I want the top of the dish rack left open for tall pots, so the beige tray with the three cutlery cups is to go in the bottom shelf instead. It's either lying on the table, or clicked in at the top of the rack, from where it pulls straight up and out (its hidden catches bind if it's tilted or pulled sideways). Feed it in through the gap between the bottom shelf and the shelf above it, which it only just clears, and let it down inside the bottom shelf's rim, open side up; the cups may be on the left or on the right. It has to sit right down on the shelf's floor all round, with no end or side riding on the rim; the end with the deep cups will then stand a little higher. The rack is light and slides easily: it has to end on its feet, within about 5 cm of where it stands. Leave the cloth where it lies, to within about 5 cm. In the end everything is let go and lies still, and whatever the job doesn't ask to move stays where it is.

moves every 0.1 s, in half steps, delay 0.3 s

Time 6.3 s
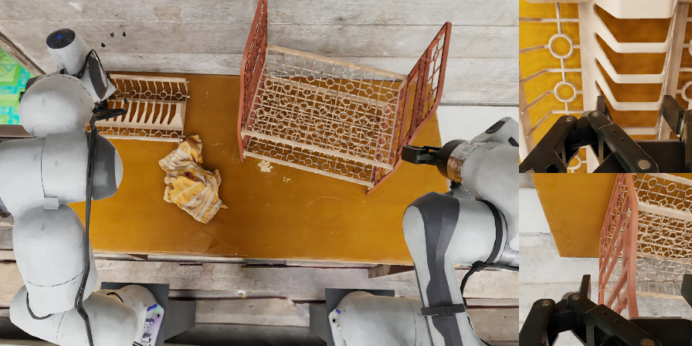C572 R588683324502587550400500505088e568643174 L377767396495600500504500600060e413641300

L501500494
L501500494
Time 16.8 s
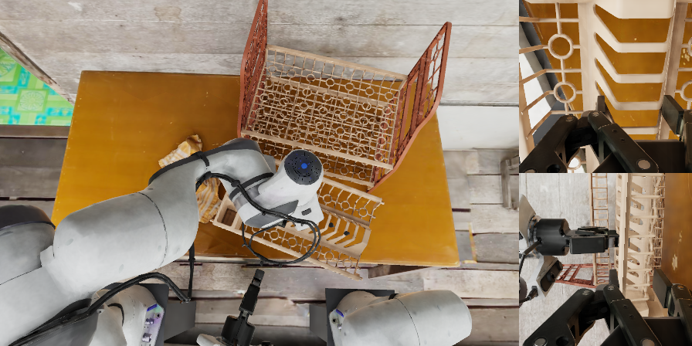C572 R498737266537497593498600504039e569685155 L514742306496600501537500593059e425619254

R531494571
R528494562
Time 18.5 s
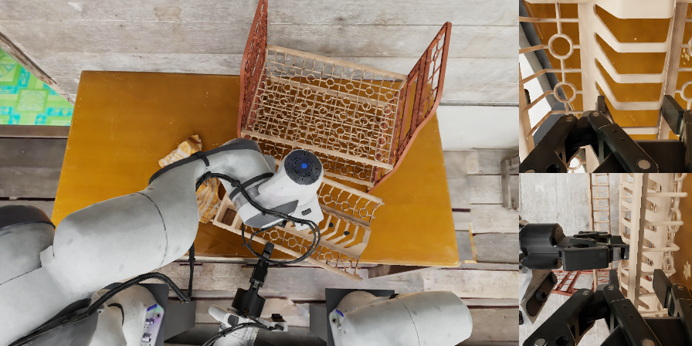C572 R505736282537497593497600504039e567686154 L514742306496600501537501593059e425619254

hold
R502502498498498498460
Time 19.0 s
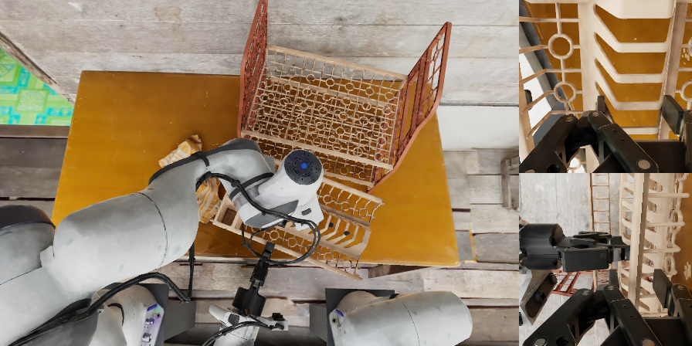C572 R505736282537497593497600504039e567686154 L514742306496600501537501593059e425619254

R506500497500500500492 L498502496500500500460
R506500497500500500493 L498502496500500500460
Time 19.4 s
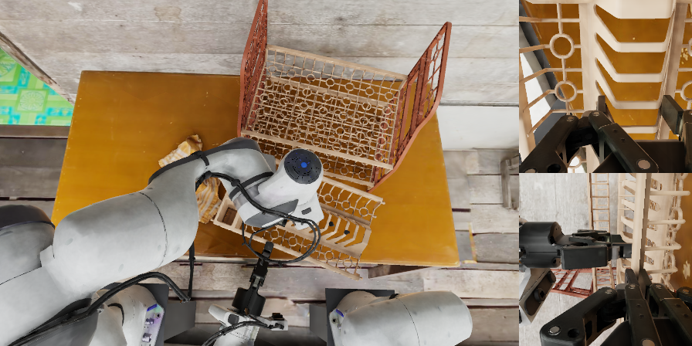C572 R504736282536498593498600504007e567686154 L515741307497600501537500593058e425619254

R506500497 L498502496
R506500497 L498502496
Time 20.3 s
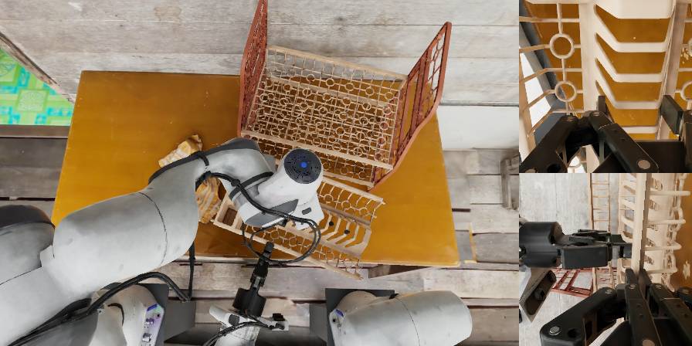C572 R504736282536498593498600503007e568686154 L515742306497600501537501593058e425619254

L496502498
L496502498
L496502498
R504500502 L496502498
R504500502
R504500502
R504500502
R504498502
R504498502
R504498504
R504498504
R504498504 L496500500500500500527
R504498504 L496498500500500500527
R504498504 L496500500500500500527
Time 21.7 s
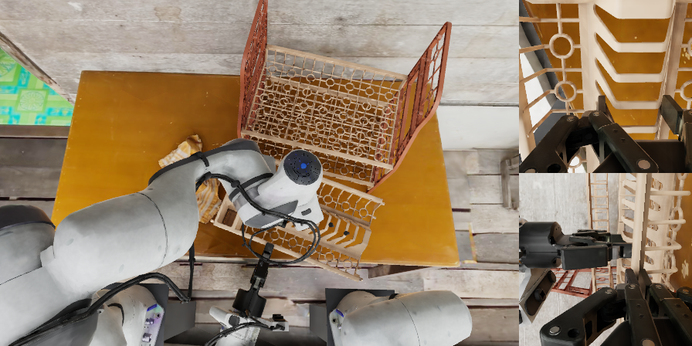C572 R504736282536498593497600503007e568686154 L515742306497600501537500593058e425619254

R502498502 L498498502500500500522
R494500499 L505494506502500500509
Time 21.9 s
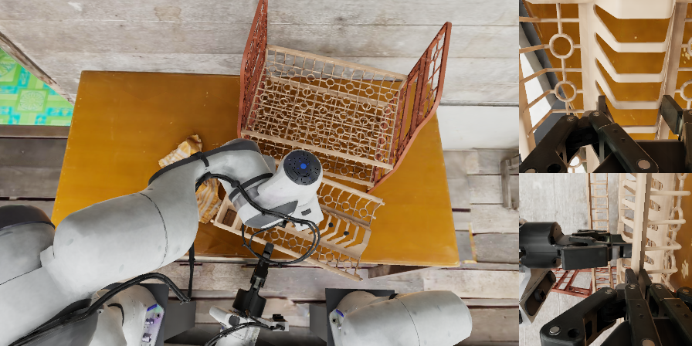C572 R505736282536498593497600503007e568686154 L515742306497600501537500593061e425619254

R489502495 L509490507
R487502495 L511490509
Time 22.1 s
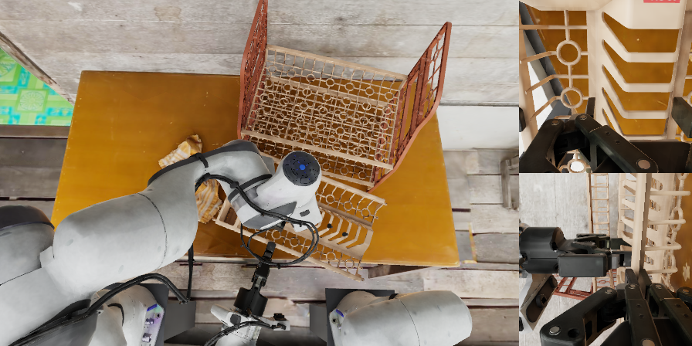C572 R506736282537498593497600504007e568686154 L513743305496600500537501593081e425619254

R487502495 L511490509
R487502495 L511490509
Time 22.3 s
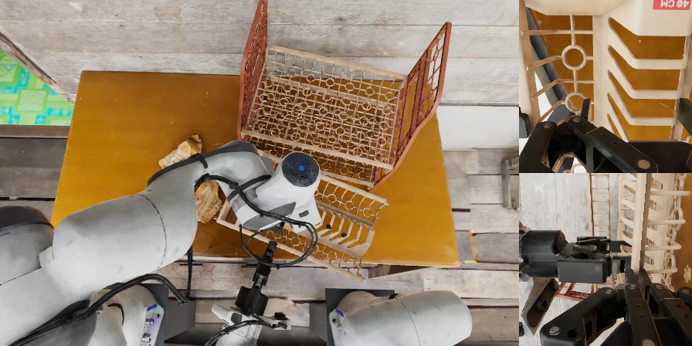C572 R506736283537498593497600504007e568686154 L513743305496600500537501593086e425619253

R487502495 L511490509
R487502495 L511490509
R487502495 L511492509
R487502495 L509478507
R489502495 L509466507
R492500497 L507436507
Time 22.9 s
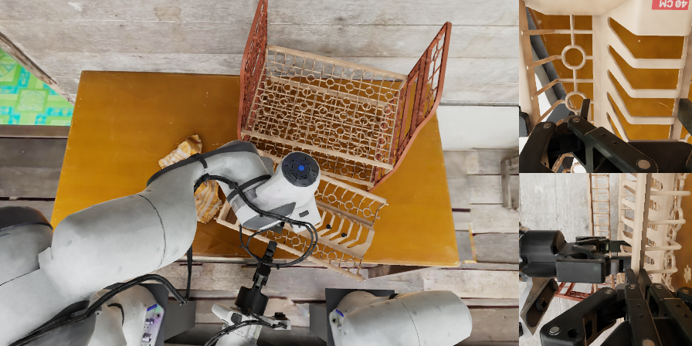C572 R506736283537498593497600504007e568686154 L513742305496600501537501593086e425619253

R496500498 L501408506
L457400516
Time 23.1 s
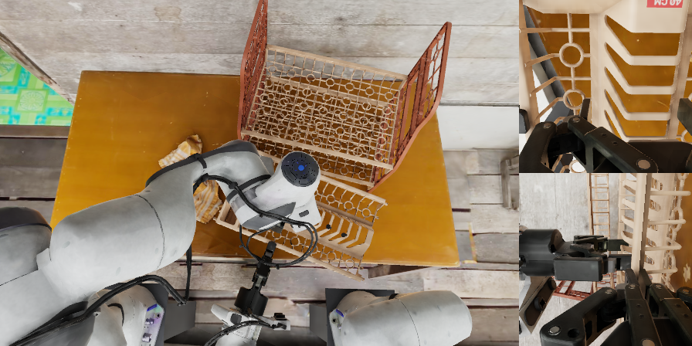C572 R506736282537498593497600503007e568686154 L513741306497600501537500593086e424619253

L414402524
R496498500 L367422537
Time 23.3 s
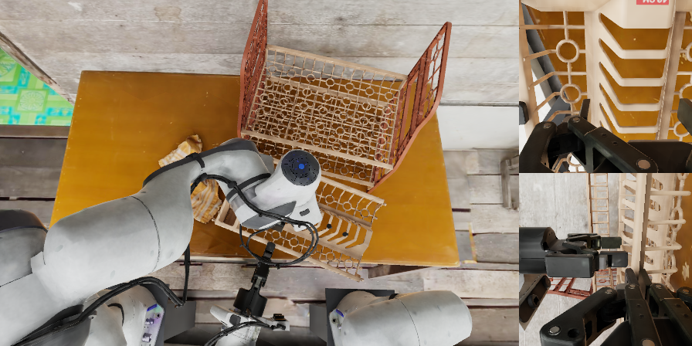C572 R505736282536498593497600503007e568686154 L514738306497600502537499593086e423618251

R494498501 L333440542
R494498501498500500493 L323456537494498497500
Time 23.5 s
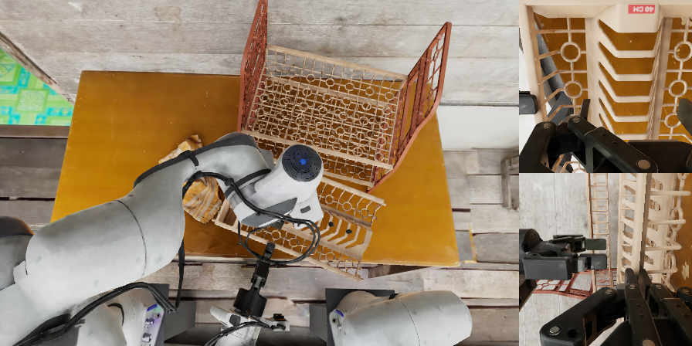C572 R505736282536498593497600503007e568686154 L512730307496600503538499593086e419617249

R492498501 L322462531494498497500
R492498501 L343466523494498497500
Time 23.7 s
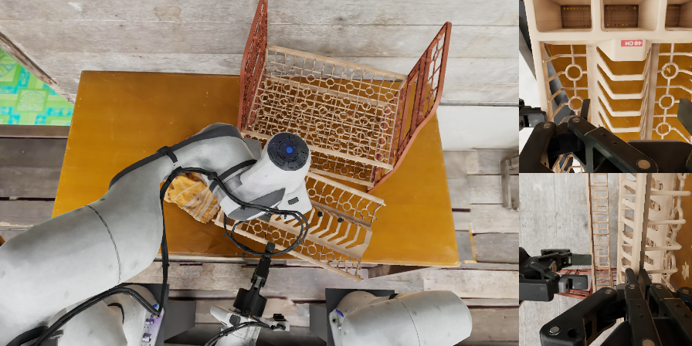C572 R505736282536498593497600503007e568686154 L500723312495600504538498592086e411616243

R490496501498500502493 L363468519496498496500
R492496501 L391474514
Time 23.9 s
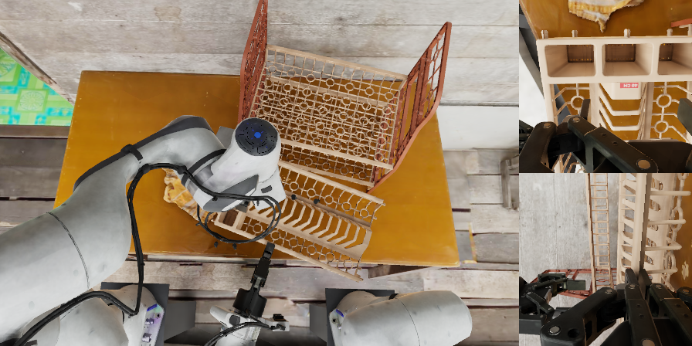C572 R505736282536498593497600503007e568686154 L486720316495600503538499592086e404616238

R492496503 L409480515
R494496503 L433486510
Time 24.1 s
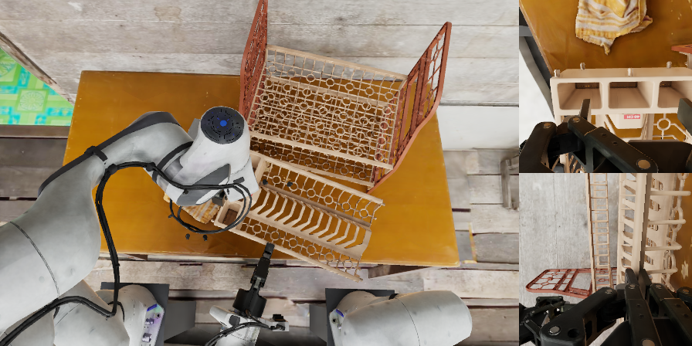C572 R505736282536498593497600503007e568686154 L477718318495600502538500593086e400616234

R494496503 L449490509
R494496503 L467494507
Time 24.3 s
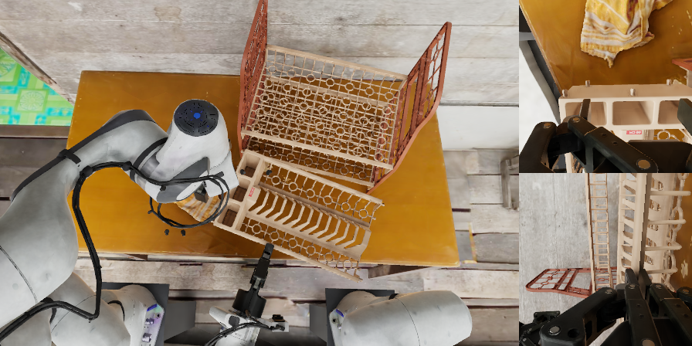C572 R504736281536498593497600503007e568686154 L468715319497600502537500593086e395617230

R494496503 L478496506
R494496503 L484496505
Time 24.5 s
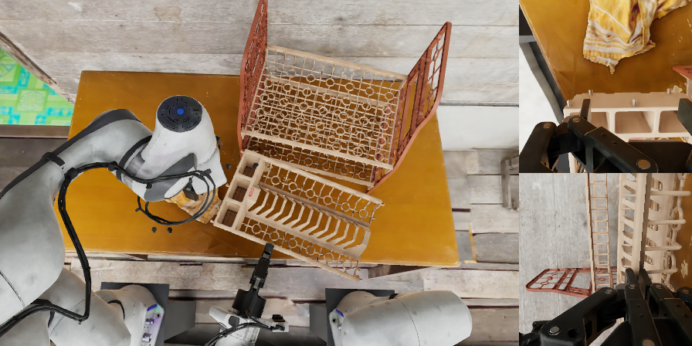C572 R504736281536498593497600503007e568686154 L464714320498600501537500593086e393617228

R496496502 L486498505
R496498502 L488496505
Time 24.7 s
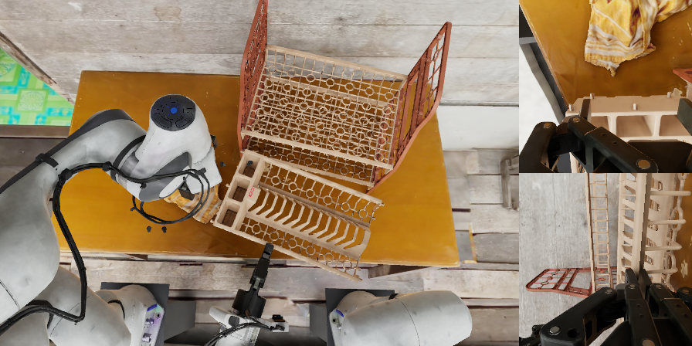C572 R504736281536499593497600503007e568686154 L463714320498600501537500593086e393617227

L490496505
L490496505
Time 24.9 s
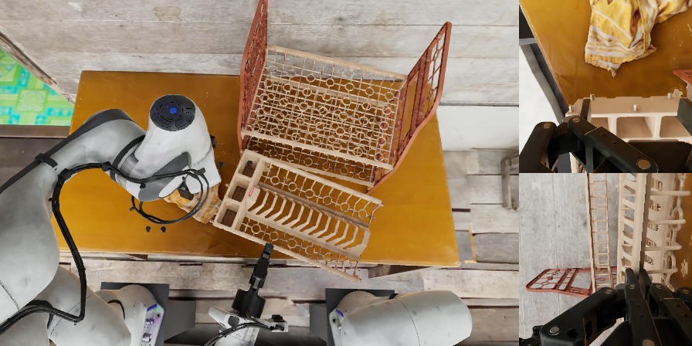C572 R504736281536499593496600503007e568686154 L463714320497600501537500593086e393618227

L490496505
L492496505
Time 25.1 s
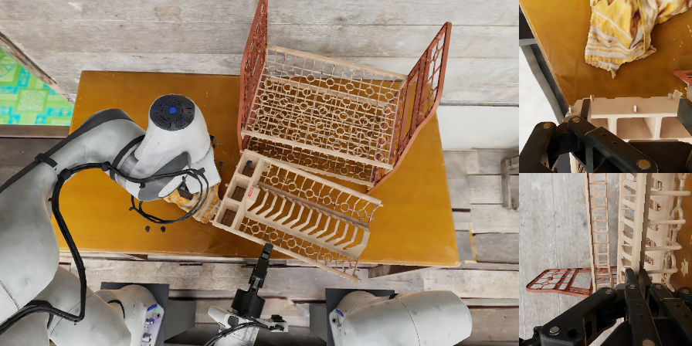C572 R504736281536499593496600502007e568686154 L462714320497600501537500593086e393618227

L492496503
L496496502
L498496502
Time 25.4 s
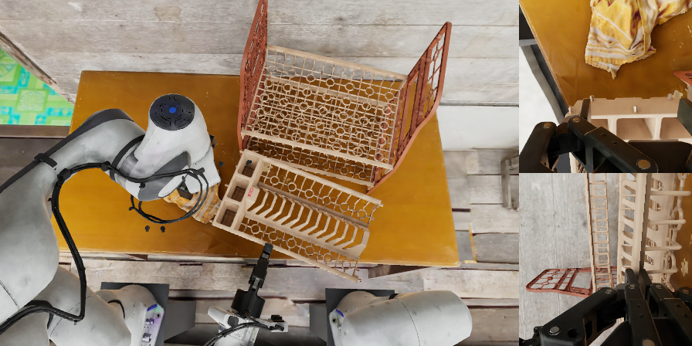C572 R504736281536499593496600502007e568686154 L462714320497600501537500593086e393618227

L498496502
L498496502
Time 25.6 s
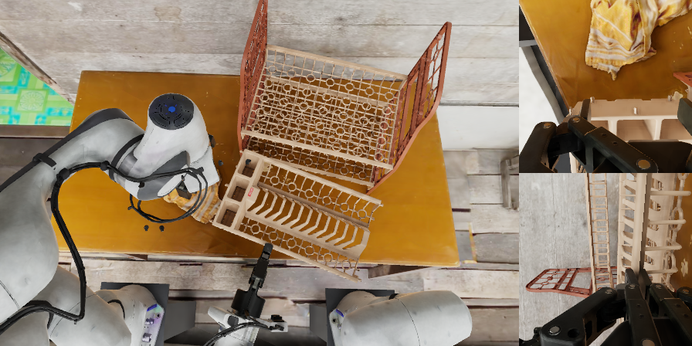C572 R504736281536499593496600502007e568686154 L461714321497600501537500593086e393618227

L498496502
hold
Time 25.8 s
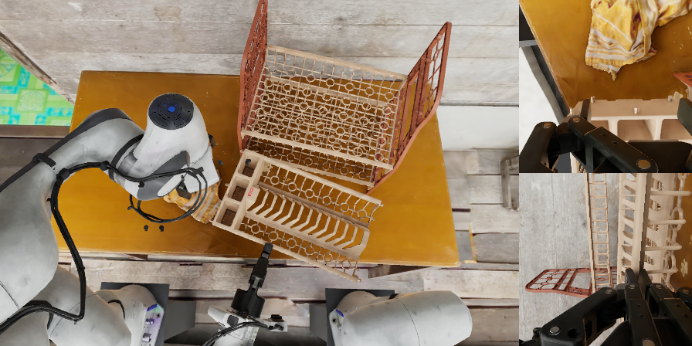C572 R504736282536499593496600502007e568686154 L461714321497600501537500593086e393618227

hold
hold
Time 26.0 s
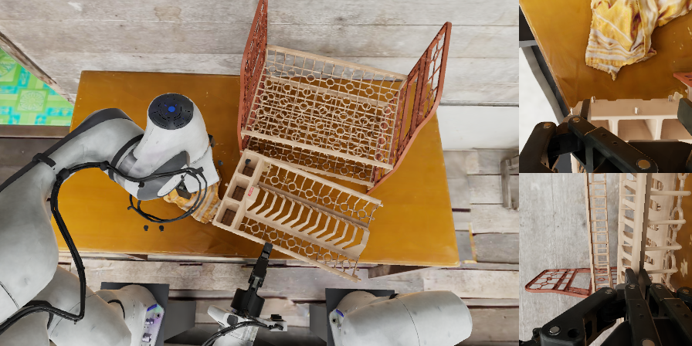C572 R504736282536499593496600502007e567686154 L461714321496600501537500593086e393618227

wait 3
R500494516502498500493
R497488530504496498493
R500486546506496497493
R507484558506498497493
R509484557506500497493
R507488554
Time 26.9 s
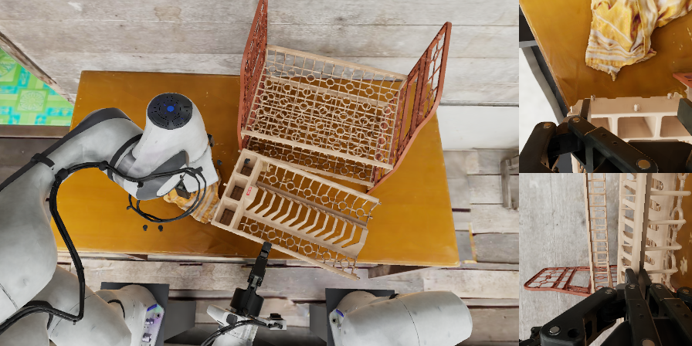C572 R503736284535500594496600502007e566687154 L461714321496600501537500593086e393618227

R505492548
R504496544
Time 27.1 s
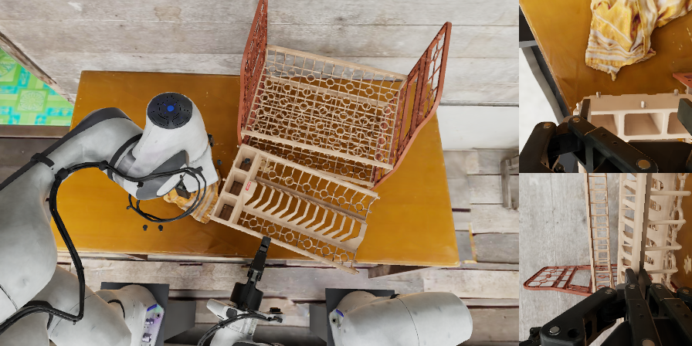C572 R503735288535499594496600503007e564688154 L461714321496600501537500593086e393618227

R510498543502496500493
R516498543e480498502
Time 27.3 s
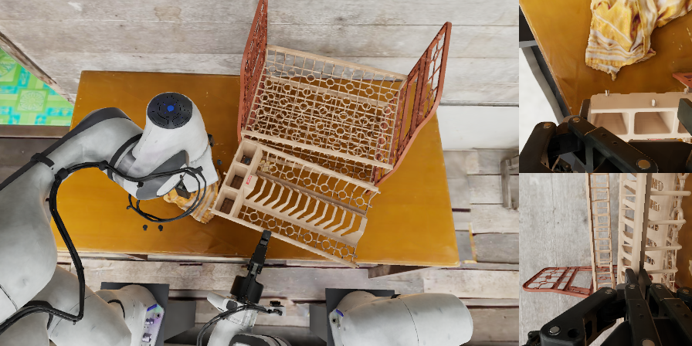C572 R503735291536498593496600503007e561690154 L461714321496600501537500593086e393618227

R522498544502494500493e486496503
R526500546504494502493
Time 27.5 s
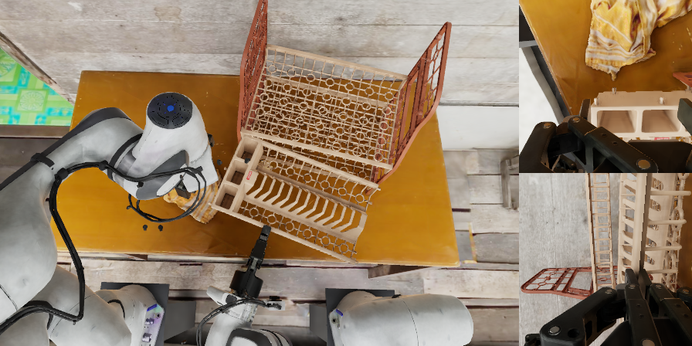C572 R503735294536499593496600503007e559691155 L461714321496600501537500593086e393618227

R533502549504492502493
R537500553504490504493
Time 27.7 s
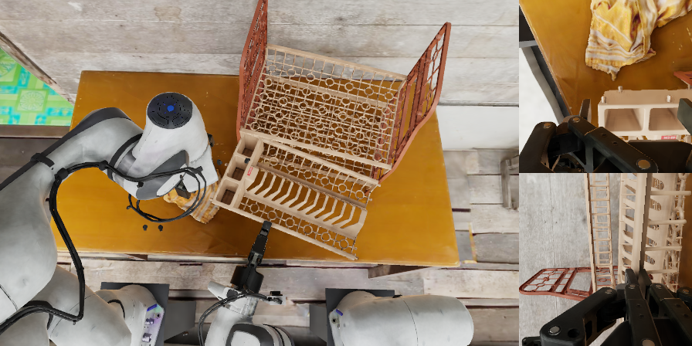C572 R504735297535499593497600503007e557691155 L461714321496600501537500593086e393618227

R541498556506488503493
R546496558506488503493
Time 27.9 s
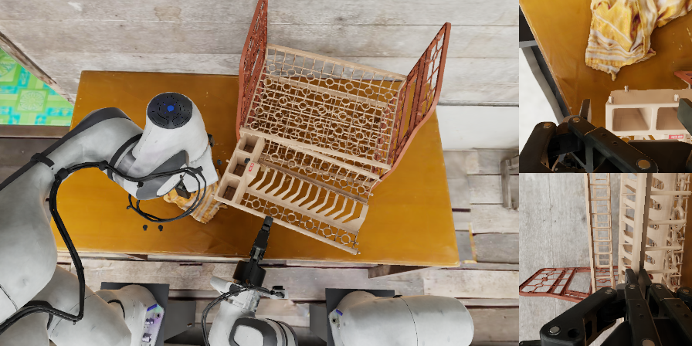C572 R505735300534499594497600502007e556691155 L461714321496600501537500593086e393618227

R546496560506490503493e480510504
R544496562506490503493e470512505
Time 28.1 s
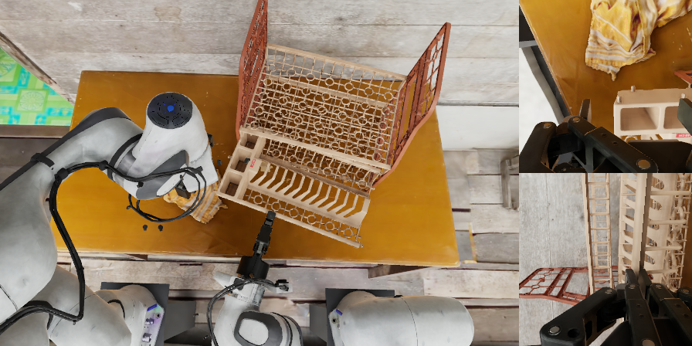C572 R507735304532500595497600502007e555692155 L461714321496600501537500593086e393618227

R545500568504492504493
R543502572502494504493
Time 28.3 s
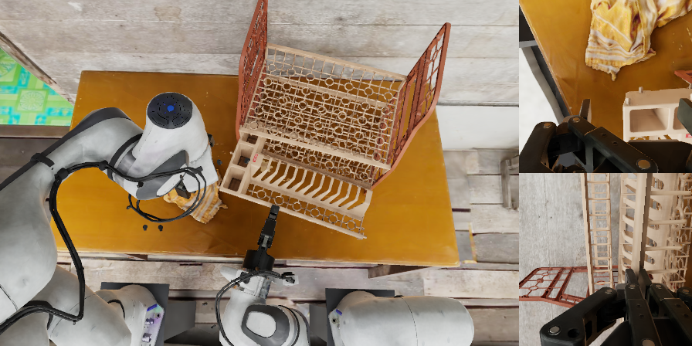C572 R510735308530499595497600502007e554693155 L461714321496600501537500593086e393618227

R541502576504494504493
R539502577504494504493
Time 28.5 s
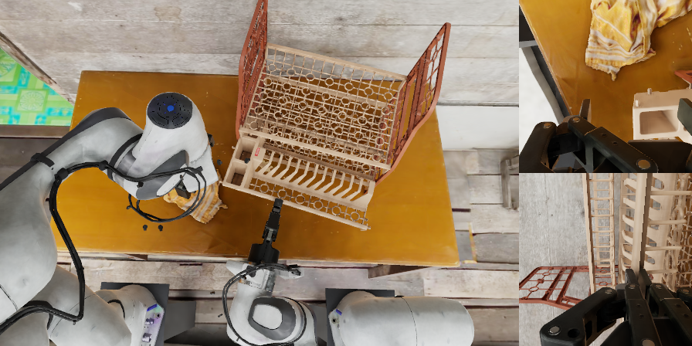C572 R512734312528498596498600502007e551694156 L461714321496600501537500593086e393618227

R536502579507496505493
R534502579507496505493
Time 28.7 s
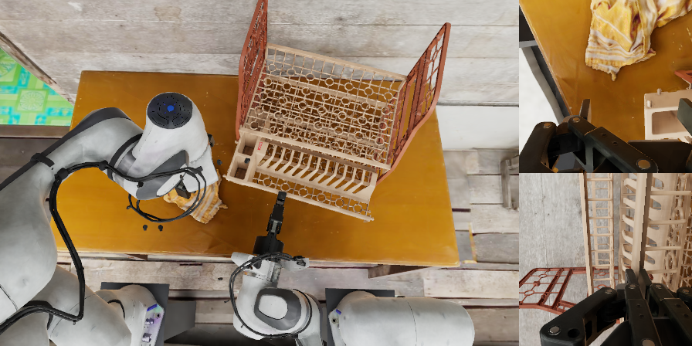C572 R514735318527499596498600501007e547696157 L461714321496600501537500593086e393618227

R534502581507498505493e410560547
R532502581505498506493e411560555
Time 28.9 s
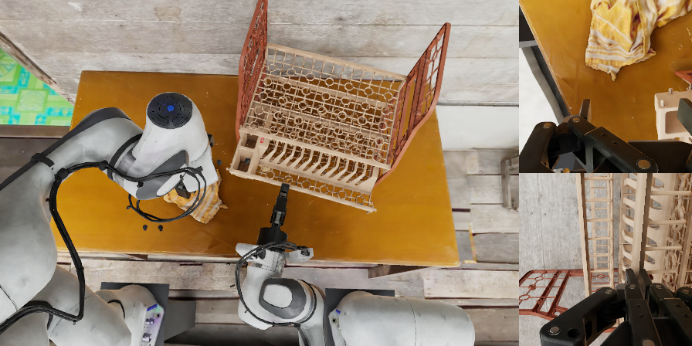C572 R516735322526499597498600501007e543699158 L461714321496600501537500593086e393618227

R532504579505498508493
R526506580503498508493
